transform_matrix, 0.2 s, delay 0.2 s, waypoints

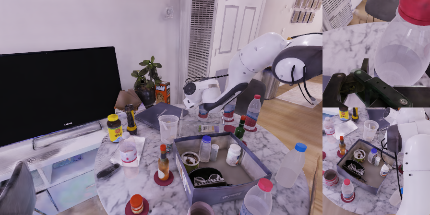R 758 -281 119, 16 -79 -59, -98 -20 0, 86. Camera 280 617 600, 63 -63 -46, -71 -70 -2
matrix: 0.120 -0.980 0.160 0.758 -0.577 -0.199 -0.792 -0.281 0.808 0.003 -0.589 0.119; gripper: 0.086

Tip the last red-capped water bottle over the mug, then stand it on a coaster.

matrix: 0.113 -0.982 0.151 0.757 -0.568 -0.189 -0.801 -0.281 0.815 0.005 -0.580 0.120; gripper: 0.026
